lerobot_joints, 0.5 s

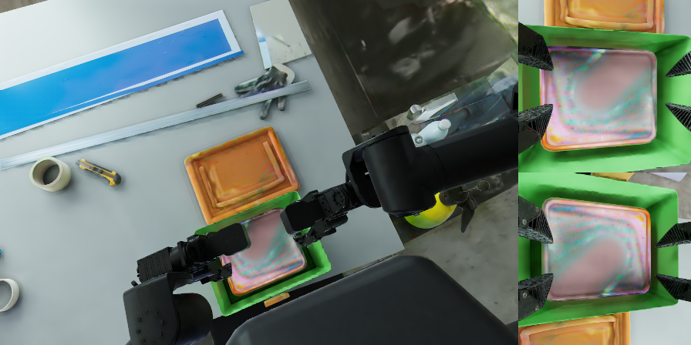R joints -68 -56 104 -136 -44 51 9, 230 -78 179, -2 41 -91, 100 4 0, 39. L joints 0 39 -49 -138 -55 65 -83, 227 97 176, 0 -30 -96, -100 -3 1, 44. Camera 167 31 986, 26 -9 -96, -33 -94 0
{"right_j1.pos": -68.1, "right_j2.pos": -56.3, "right_j3.pos": 104.4, "right_j4.pos": -136.1, "right_j5.pos": -43.6, "right_j6.pos": 51.5, "right_j7.pos": 9.2, "right_grip.pos": 41, "left_j1.pos": -0.2, "left_j2.pos": 39.4, "left_j3.pos": -49.2, "left_j4.pos": -137.6, "left_j5.pos": -55.2, "left_j6.pos": 64.8, "left_j7.pos": -83.1, "left_grip.pos": 46}

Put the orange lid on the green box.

{"right_j1.pos": -71.4, "right_j2.pos": -57.7, "right_j3.pos": 103.0, "right_j4.pos": -136.6, "right_j5.pos": -44.8, "right_j6.pos": 52.4, "right_j7.pos": 12.8, "right_grip.pos": 31, "left_j1.pos": -3.4, "left_j2.pos": 40.0, "left_j3.pos": -47.2, "left_j4.pos": -137.9, "left_j5.pos": -53.9, "left_j6.pos": 64.6, "left_j7.pos": -86.1, "left_grip.pos": 37}
